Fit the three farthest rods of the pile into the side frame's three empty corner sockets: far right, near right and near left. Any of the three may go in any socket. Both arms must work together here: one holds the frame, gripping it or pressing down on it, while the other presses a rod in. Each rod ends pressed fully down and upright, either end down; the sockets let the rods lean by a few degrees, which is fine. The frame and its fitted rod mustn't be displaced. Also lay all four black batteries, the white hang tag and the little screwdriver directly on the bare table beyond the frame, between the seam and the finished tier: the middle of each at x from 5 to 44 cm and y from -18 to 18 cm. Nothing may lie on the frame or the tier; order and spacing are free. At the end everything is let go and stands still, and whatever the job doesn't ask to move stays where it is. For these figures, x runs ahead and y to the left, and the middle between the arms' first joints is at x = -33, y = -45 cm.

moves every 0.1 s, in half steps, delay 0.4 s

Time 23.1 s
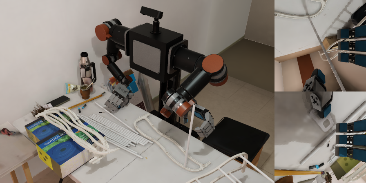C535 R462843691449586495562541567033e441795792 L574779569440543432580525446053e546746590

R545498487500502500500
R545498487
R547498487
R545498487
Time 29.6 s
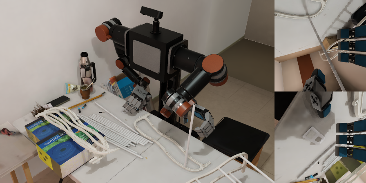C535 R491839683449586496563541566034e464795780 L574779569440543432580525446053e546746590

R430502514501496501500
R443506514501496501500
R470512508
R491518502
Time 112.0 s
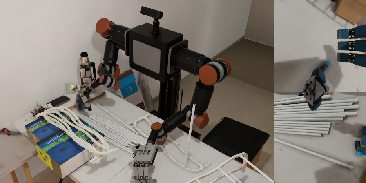C535 R410830675543580458516447416141e433780727 L509833527534594490513485402051e582793615

R508498482
R512498487
R508498491
R505498493
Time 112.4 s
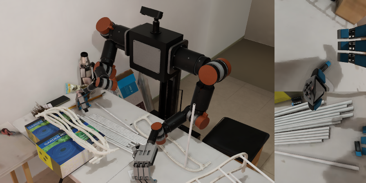C535 R409830672538580453506448415142e430774721 L509833526534594490513485402051e582793614

R501494499
R496490504
R494478505500490500500e467492505
R496468504500480500500e454492509
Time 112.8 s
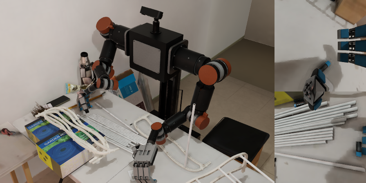C535 R410829670538580454506448415142e427771719 L509833527534594490513485402051e583793614

R491466502501478501500
R494468503500478500500 Le506500489
R496482501500488500500 Le506500489
R497498500
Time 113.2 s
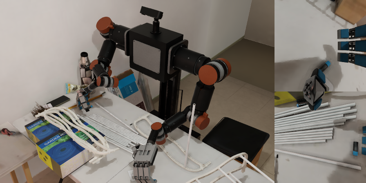C535 R410825671542580457513448416142e424770720 L509833527534594490513485402051e583793613

R500500500
hold
hold
hold
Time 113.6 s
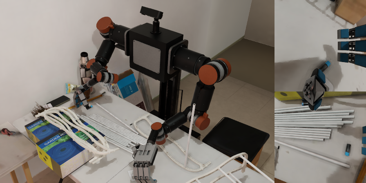C535 R409821671546580462521448417142e419770721 L509833526534594490513485402051e583793612

hold
hold
R500500500500500500460 L502498523501504501539
R500500500500500500460 L502494544503508503539
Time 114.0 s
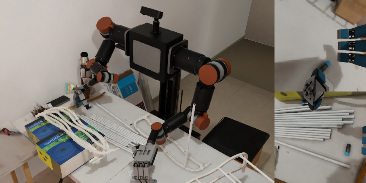C535 R409821671546580462521448417142e419769721 L509833527534594490513485402051e584793613

R500500500500500500460 L503494572505514506515
R500500500500500500460 L503492596508518509500
R500500500500500500508 L505492608509518508500
Re485490498 L506490612509520508500
